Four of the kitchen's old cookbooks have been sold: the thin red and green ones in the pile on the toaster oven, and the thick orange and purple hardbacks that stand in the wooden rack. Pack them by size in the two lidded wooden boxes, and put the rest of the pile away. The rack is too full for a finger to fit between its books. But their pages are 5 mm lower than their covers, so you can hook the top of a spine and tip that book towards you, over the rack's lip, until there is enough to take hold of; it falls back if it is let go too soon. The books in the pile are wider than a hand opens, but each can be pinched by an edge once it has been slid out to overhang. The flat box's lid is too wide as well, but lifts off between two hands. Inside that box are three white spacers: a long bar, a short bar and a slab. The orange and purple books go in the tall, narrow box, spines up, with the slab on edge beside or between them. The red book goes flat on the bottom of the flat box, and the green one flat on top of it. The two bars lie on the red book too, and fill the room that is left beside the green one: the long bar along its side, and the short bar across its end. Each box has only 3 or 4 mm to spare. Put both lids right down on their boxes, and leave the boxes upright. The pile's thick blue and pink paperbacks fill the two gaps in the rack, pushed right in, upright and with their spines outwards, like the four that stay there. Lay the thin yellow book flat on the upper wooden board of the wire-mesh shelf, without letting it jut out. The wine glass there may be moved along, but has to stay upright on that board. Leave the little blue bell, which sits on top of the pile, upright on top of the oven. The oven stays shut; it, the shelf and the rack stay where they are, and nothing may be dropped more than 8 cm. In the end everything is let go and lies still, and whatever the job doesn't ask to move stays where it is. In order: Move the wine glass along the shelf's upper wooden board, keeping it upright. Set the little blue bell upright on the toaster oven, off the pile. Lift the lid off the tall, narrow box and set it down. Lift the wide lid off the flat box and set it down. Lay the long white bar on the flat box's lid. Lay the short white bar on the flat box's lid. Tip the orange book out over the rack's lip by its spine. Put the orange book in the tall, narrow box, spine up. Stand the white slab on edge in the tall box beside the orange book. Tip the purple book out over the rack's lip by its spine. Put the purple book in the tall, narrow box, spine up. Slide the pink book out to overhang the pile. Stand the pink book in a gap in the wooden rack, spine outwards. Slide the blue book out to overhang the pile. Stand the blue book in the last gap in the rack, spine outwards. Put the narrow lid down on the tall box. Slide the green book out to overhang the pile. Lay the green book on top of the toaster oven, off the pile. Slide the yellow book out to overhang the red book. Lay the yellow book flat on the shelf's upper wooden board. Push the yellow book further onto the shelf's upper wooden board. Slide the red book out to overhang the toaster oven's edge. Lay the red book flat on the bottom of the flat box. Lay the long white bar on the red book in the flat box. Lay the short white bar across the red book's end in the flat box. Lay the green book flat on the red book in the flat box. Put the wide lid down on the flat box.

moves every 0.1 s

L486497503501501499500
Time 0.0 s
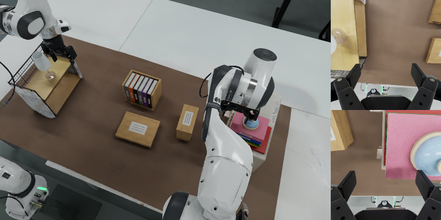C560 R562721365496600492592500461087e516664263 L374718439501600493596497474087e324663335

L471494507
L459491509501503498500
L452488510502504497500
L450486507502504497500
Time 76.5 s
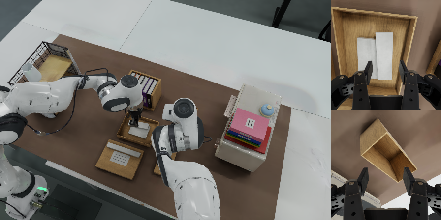C560 R517753380511594533445478581055e510661243 L456784397501600500522500598051e354676348

L500499498
L500498498
hold
hold
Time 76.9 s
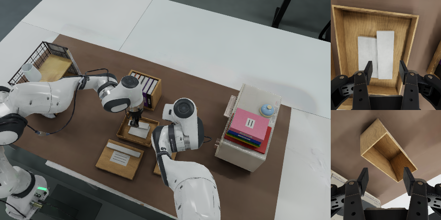C560 R517753380511594533445478581055e510661243 L456784396501600500522500598051e355676347

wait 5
L499506499
L499512499
L499516499
L499516499
L501517500
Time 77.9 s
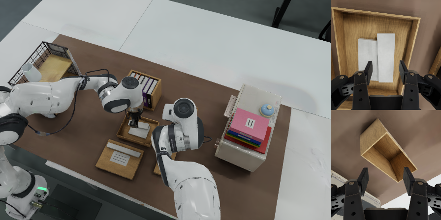C560 R517753380511594533445478581055e510661243 L455786396499600500522500598051e355676348

L502517501
L503517501
L503518500
L503518500
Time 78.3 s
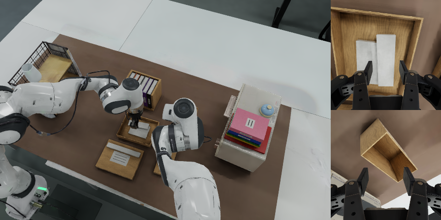C560 R517753380511594533445478581055e510661243 L455788396499600500522501598051e356677348

L503517500
L503514500
L503511501
L503508501
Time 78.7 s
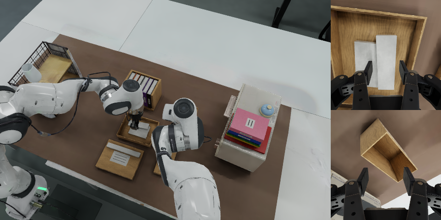C560 R517753380511594533445478581055e510661243 L455791396499600500522501598051e356677349

L503507501
L503507500
L503507500
L502507500
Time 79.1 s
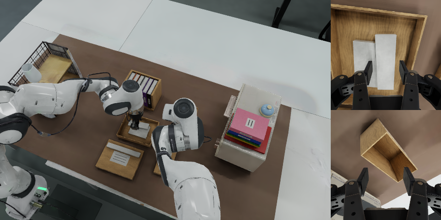C560 R517753380511594533445478581055e510661243 L455791396500600500522500598051e356677349

L501505500
L501503500
hold
hold
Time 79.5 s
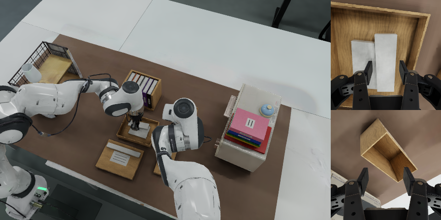C560 R517753380511594533445478581055e510661243 L456793396501600500522500598051e357678349

hold
hold
L500499500500500500460
L500499500500500500460
L500499500500500500460
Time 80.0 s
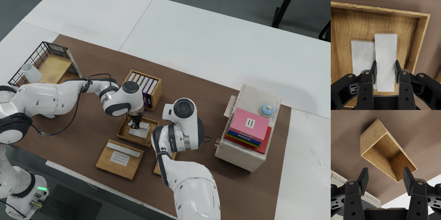C560 R517753380511594533445478581055e510661243 L456793396501600500522500598033e357678349

L500499500500500500467
L500499500500500500467
L500499500500500500467
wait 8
L499485499
L499470497
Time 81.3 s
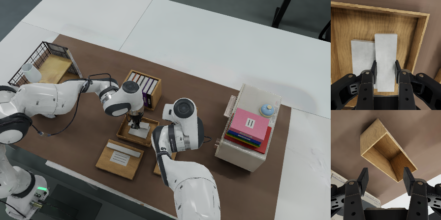C560 R517753380511594533445478581055e510661243 L456792397501600501522499598033e356677349

L493466483500503501490
L487467469499506501490
L484475463498507501490
L479484455497509501490
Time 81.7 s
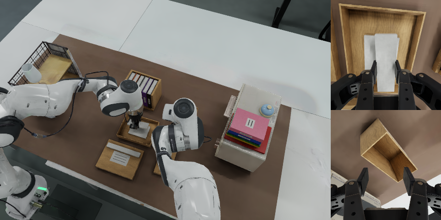C560 R517753380511594533445478581055e510661243 L456783391501600502525497597033e353674344

L474490451497510502490
L472493447496511501490
L476494457496509501490
L476493457496509500490
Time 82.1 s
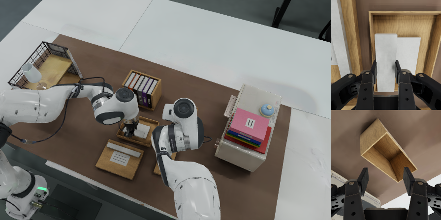C560 R517753380511594533445478581055e510661243 L452781380499600502532498595033e348670339

L476493456496510500490
L476493451496511500490
L479494459496509500490
L478495457497508499490
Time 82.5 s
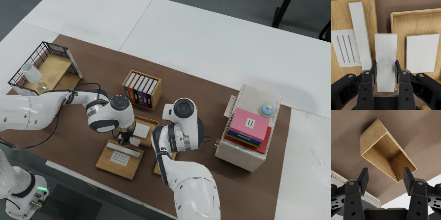C560 R517753380511594533445478581055e510661243 L447779368498600501540500592033e343667332

L477496456497507499490
L475497451497507499490
L480498461497506499490
L478503462498502498490
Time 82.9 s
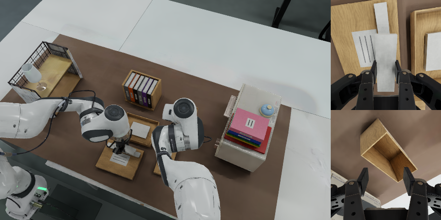C560 R517753380511594533445478581055e510661243 L442778357498600500544501590033e338665327

L477508462498498497490
L475513458498495497490
L478512465499495498490
L480512468499494498490
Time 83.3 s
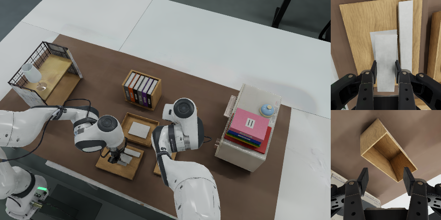C560 R517753380511594533445478581055e510661243 L437782347499600500542500591033e334663322

L482512473499493498490
L484512476499492498490
L485512478499493498490
L487510480499494498490
